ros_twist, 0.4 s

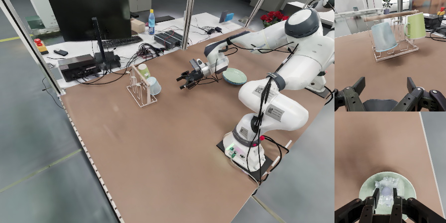R 339 -1071 48, -2 0 -100, -29 -96 0, 32. L 521 510 87, 37 80 -48, 89 -46 -6, 88. Camera -52 1145 760, 47 -46 -75, -63 -77 8

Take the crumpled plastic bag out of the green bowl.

right_twist: {linear: {x: -0.001, y: 0.000, z: 0.002}, angular: {x: 0.01, y: 0.00, z: 0.00}}
right_gripper: {position: 0.032}
left_twist: {linear: {x: 0.026, y: 0.172, z: 0.017}, angular: {x: 0.46, y: -0.68, z: 0.20}}
left_gripper: {position: 0.088}
